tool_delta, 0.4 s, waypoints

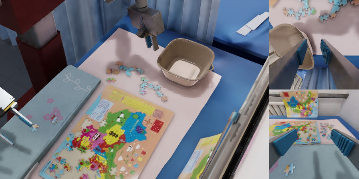R -362 900 561, 79 36 -49, -53 0 -85, 74. L 72 933 993, 24 96 -17, -63 28 72, 30. Camera 1051, 0 77 63, 100 0 0

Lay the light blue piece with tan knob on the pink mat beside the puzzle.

L524510518492510551501
